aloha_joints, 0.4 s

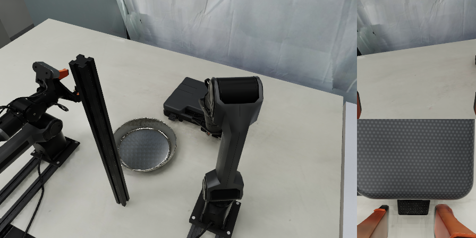R joints 26 95 -36 -27 23 55, 270 -200 36, 29 -4 -96, -7 -100 2, 39. L joints -4 2 -1 1 12 2, 164 276 209, 97 -15 -18, -16 -98 -7, 100. Camera -360 -310 797, 62 25 -74, 39 -92 2
[-0.064, 0.028, -0.013, 0.015, 0.216, 0.041, 1.00, 0.451, 1.657, -0.623, -0.475, 0.406, 0.964, 0.39]

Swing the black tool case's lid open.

[-0.064, 0.028, -0.013, 0.015, 0.216, 0.041, 1.00, 0.433, 1.710, -0.606, -0.543, 0.331, 1.029, 0.38]
